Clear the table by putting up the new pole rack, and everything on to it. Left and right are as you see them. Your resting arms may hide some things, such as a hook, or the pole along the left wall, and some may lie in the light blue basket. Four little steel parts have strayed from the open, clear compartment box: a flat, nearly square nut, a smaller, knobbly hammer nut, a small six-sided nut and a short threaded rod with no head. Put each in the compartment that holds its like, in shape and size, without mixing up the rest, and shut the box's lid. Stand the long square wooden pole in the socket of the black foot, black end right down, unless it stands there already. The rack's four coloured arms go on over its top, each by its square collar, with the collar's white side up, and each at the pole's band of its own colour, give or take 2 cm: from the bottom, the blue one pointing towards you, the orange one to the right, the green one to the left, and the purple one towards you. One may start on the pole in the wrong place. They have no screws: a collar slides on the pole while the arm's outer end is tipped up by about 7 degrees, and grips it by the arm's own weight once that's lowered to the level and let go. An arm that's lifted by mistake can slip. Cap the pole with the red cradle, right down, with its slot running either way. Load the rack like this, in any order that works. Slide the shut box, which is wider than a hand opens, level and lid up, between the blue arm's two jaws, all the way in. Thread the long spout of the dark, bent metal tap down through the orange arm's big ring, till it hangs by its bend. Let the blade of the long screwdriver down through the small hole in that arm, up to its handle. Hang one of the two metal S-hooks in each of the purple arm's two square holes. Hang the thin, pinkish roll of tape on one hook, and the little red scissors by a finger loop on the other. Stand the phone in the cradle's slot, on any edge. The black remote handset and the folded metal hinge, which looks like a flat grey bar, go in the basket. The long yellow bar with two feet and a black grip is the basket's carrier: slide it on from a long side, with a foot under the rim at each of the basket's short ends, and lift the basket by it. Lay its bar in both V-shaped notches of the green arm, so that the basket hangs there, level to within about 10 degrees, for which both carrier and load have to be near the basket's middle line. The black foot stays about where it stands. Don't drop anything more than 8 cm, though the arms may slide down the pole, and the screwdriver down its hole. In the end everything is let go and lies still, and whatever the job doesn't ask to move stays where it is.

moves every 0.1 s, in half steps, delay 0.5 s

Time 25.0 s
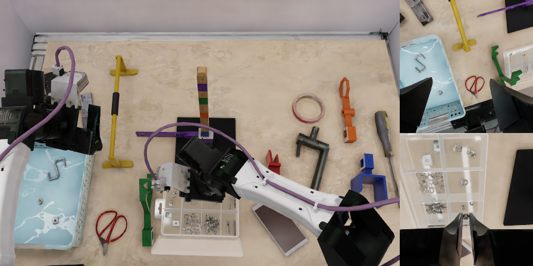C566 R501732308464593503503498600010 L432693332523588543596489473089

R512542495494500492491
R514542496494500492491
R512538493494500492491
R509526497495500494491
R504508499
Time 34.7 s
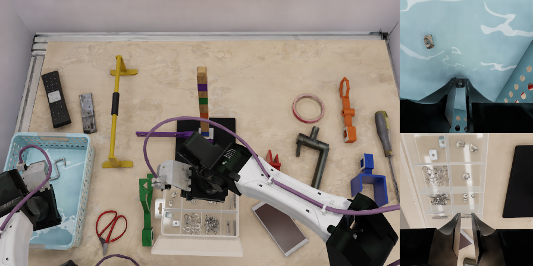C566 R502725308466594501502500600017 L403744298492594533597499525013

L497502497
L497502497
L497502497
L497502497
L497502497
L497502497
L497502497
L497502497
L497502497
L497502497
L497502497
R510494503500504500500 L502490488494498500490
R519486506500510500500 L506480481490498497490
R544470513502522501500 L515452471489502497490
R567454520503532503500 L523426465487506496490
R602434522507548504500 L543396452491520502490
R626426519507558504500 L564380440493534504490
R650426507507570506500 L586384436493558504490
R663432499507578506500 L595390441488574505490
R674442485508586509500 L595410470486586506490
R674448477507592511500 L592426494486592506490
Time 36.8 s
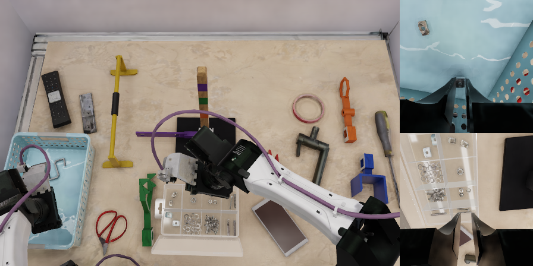C566 R508719311463593508514497599017 L405738295495596529598498522013

R666454475509596513500 L586436505487592509490
R659458477510598516500 L585442509489592509490
R648466482512598516500 L591442502493592510490
R641472484512598516500 L597440498495592509490
R627474486514594517500 L610448495500594508490
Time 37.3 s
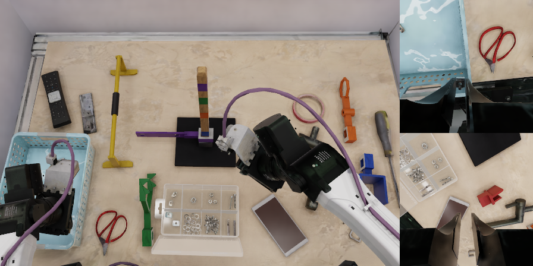C566 R537701313464586536558491581017 L424718291507595529596501473013

R619474488516590517500 L620462496502592507490
R598482486514578515500 L636498499505590506490
R584486485512566514500 L647524504507584504490
R558496488507548511500 L641554517508568500490
R544504492502536507500 L634570528509554497490
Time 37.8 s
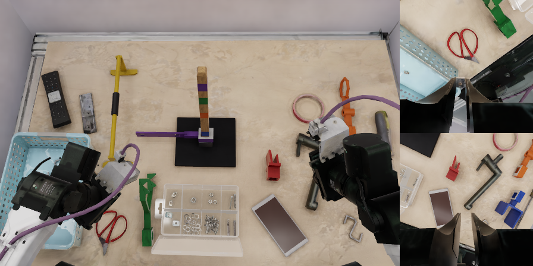C566 R566689310485575565595493531017 L445710293517597514561501421013

R524512497497520503500 L605568532511536493490
R514516502496512501500 L584564525511526493490
R510516503494508500500 L554548514508518494490
R509516505494508500500 L533536502504514499490
R509516505494506500500 L514518502502508499490
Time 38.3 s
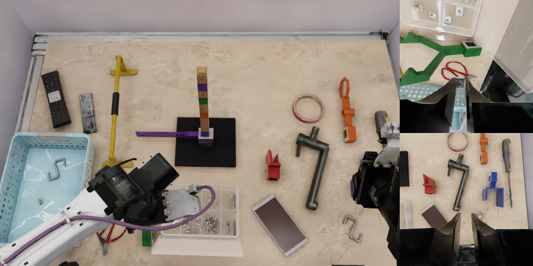C566 R581682306507565575600500492017 L471719290515599499510498400013

R509516505494506498500 L505504504
R507516506496504499500 L501498502
R505514506 L498496501
R503506505 L496496499
R500496506 L496496499
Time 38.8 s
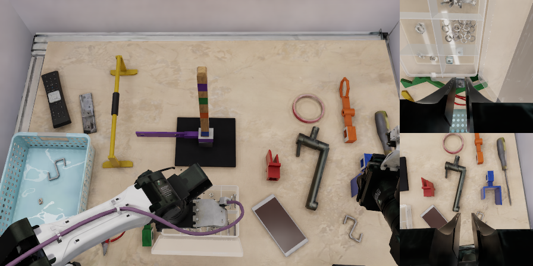C566 R582682306508565576599501488017 L481730292516599499498499400013

R500494506 L496496499
R501492504 L496496499
R499494504 L496496499
R499494504 L496496499
R499496502 L498496499
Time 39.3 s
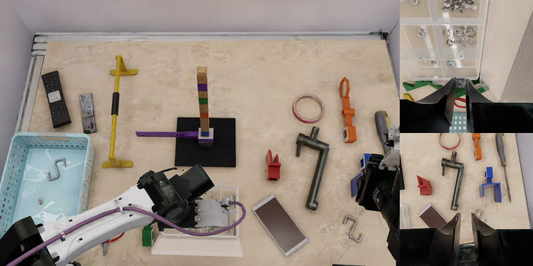C566 R583684306510567573599500486017 L482730293517599499497500400013

L498494499
L498494499
L498496499
L498496499
hold
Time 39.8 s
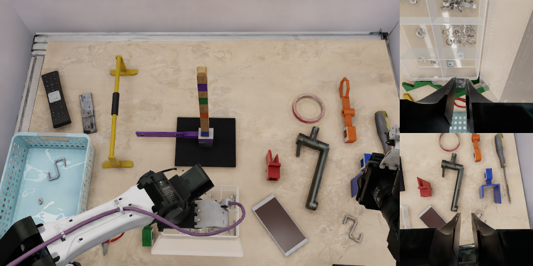C566 R583684306510566574599500486017 L482730292517599499497500400013

hold
hold
L501510502502498501490
L505518506
L506532508502498499490
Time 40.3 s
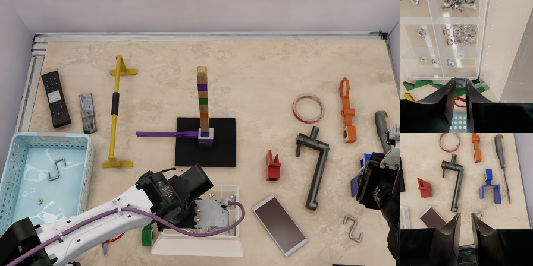C566 R583684306510566574599500486017 L482730292517598500497500400013

L511542512
L513550512
L512556514
L509554511
L507550511502500501490
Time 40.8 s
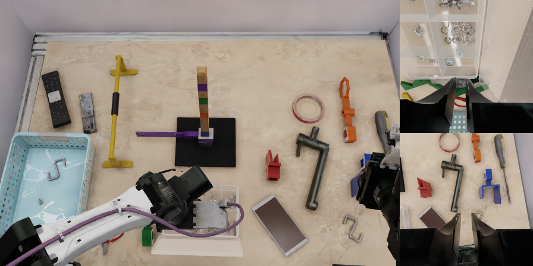C566 R583684306511566574599500486017 L481731292516599499497500400013

L508534509
L511522512
L512516510
L508514509
L506514508
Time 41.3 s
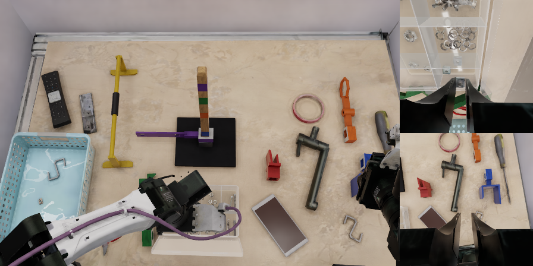C566 R583684306511566574599500486017 L480739291516599500497500400013

L506514508
L505512506
L505508504
L503502503
hold
